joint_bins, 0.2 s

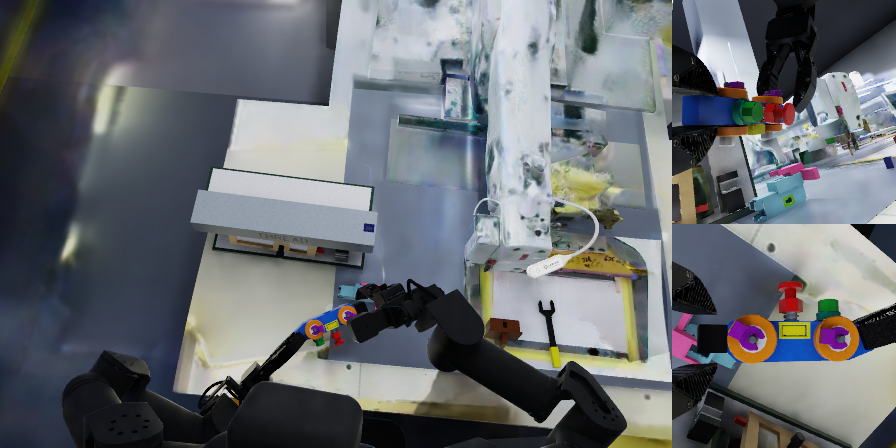R joints -36 -56 63 -126 21 26 59, 369 -96 165, 16 39 -91, 81 47 35, 44. L joints -37 38 -125 -100 -31 67 67, 288 51 148, 76 -63 16, 32 15 -94, 26. Camera 62 -41 1441, 37 2 -93, 9 -100 1

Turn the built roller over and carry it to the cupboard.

128 131 130 131 130 128 127 107 128 128 128 128 128 128 128 0
